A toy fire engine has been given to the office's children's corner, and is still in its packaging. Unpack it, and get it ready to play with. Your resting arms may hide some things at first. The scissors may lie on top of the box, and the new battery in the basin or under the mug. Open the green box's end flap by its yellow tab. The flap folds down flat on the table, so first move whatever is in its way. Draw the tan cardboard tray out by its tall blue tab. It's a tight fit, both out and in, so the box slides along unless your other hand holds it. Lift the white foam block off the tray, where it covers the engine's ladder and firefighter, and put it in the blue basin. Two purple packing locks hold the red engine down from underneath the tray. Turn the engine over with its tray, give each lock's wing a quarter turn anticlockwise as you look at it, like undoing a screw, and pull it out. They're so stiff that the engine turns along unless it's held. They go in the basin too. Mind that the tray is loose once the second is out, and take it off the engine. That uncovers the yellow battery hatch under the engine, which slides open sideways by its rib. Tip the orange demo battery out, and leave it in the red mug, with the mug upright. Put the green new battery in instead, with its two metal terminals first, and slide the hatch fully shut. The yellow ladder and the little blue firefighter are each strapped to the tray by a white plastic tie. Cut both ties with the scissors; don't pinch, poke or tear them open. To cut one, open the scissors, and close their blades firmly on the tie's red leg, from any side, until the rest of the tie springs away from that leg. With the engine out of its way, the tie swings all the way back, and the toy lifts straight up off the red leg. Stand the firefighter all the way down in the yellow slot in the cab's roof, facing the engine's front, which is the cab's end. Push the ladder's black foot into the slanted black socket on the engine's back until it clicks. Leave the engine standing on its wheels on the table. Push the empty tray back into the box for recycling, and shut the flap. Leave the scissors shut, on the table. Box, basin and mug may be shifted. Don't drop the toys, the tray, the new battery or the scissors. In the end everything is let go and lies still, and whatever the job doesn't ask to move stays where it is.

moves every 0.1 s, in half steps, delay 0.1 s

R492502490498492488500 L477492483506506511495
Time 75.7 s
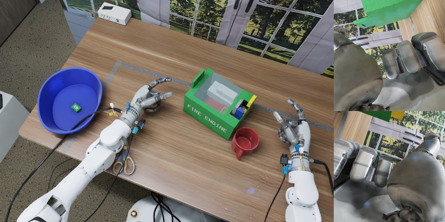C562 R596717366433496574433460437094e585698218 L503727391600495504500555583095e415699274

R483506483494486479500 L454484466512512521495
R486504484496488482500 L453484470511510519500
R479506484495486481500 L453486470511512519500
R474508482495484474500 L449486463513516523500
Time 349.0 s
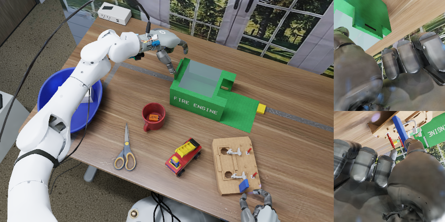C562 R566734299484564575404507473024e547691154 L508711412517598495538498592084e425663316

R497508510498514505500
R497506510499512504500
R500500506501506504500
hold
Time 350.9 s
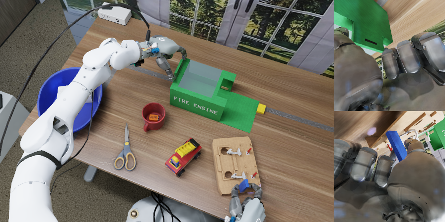C562 R563741307496564577400504492024e534699167 L507720412517598495538498592084e426665315

R501500502500500500475 L504500499500498500460
R500500500500500500495 L502500499500500500460
R500500500500500500495 L500500500500500500460
R500500500500500500495 L500500500500500500460
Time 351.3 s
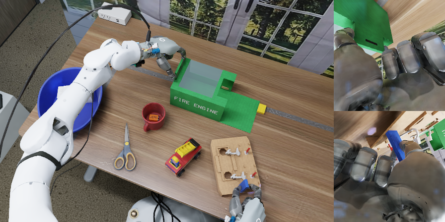C562 R563741307496564577400504492008e534699167 L508720412517598495538498593068e426665315

R501476504500498500495
R504450505502494499495
R518446519506482500495
R530460530508470499495
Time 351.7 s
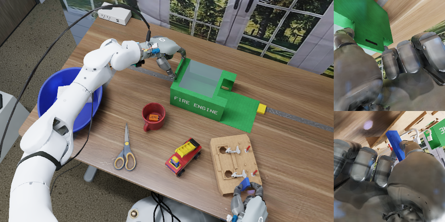C562 R563736308490563577401502485008e539699166 L508720412517598495538498593068e426665315

R547474536507466495495
R552476543506468494495
R552484545504472494495 L499500498500502500490
R550490544502474495495 L498500494500504500490
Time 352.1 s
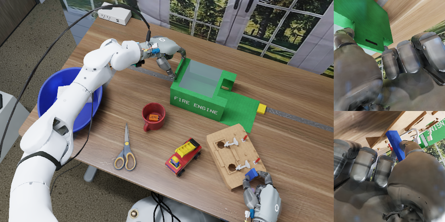C562 R570733316472561574408504462008e556698167 L508720412517598495538498593068e426665315

R550496544501474496495 L497500491500506500490
R550498546501476496495 L495500491500508500490
R550498546501478496495 L495500491498508501490
R549498546499478496495 L495500491498508501490
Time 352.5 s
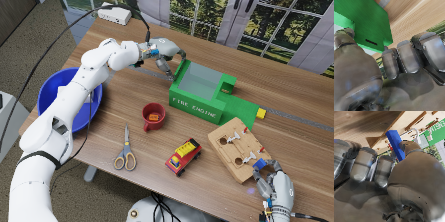C562 R578734324460562568416505446008e570698174 L507720410517598494542498591068e426665316

R547498547499480496495 L499500490500508500490
R547496549499480496495 L500500487500508500490
R545498550497480499495 L500500487500508500490
R547496549499482498495 L497500491500508500490
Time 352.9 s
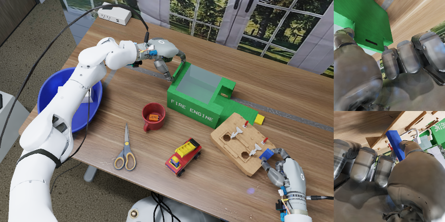C562 R586734333450563559426504433008e581697185 L506720407516598493548498588068e427663316

R545498550499482498495 L495500493500506500490
R541500549499480498495 L498500494500506500490
R538500546499484498495 L501500496
R534500541500488500495
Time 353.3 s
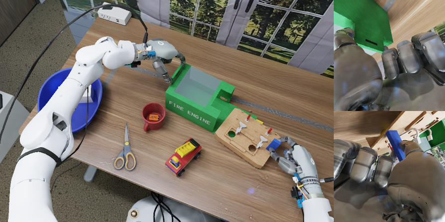C562 R594735342443564552435504424008e588695198 L505720406516598493551498586068e427662317

R525500534500488500495
R516498520500494500495
R515498518500496500495
R511500517500494500495
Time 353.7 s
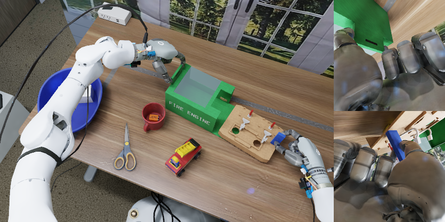C562 R597736346440564548440503420008e591694207 L505720406516598493551498586068e427662317

R511498517502494499495
R510496516
R510498516500496500495
R508498516500494500495
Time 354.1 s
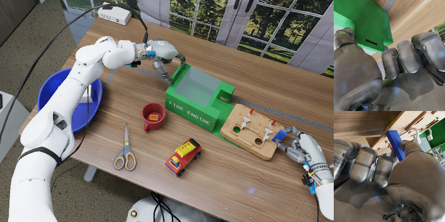C562 R599736349439565545443504418008e592693213 L505720406516598493551498586068e427662317

R508496516
R506496511
R501496504
R499496503
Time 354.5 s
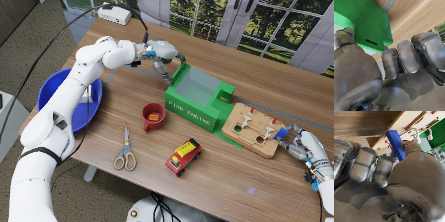C562 R600736351438565545444504417008e593692216 L505720406516598493551498586068e427662317

hold
R499496503
R499496503
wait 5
R495514504501500502495
R492526507499500504495
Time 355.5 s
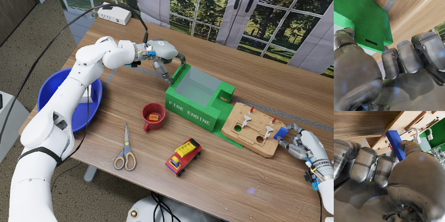C562 R600736351438564545444504417008e593692217 L506720406516598493551498586068e427662317

R487528511
R485520512
R473506518
R464502524
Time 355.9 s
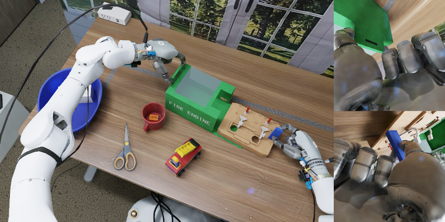C562 R596740354437563545444503417008e590694221 L506720406516598493551498586068e427662317

R456500526
R456500524
R453498528
R449498529
